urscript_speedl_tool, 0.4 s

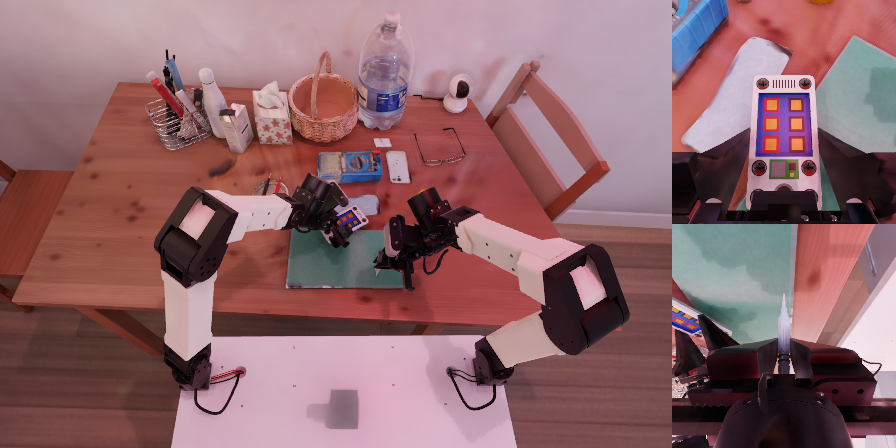R 112 811 383, -62 79 -1, 0 -1 -100, 11. L 32 880 527, 52 78 34, 54 0 -84, 61. Camera 923, 2 86 51, 100 -2 0

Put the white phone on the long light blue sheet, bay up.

speedl(in_tool([0.000, 0.000, 0.000, 0.00, 0.00, 0.00]), a=5) # right
rq_move(255) # right
speedl(in_tool([0.032, -0.094, 0.034, -0.35, 0.00, 0.40]), a=5) # left
rq_move(120) # left
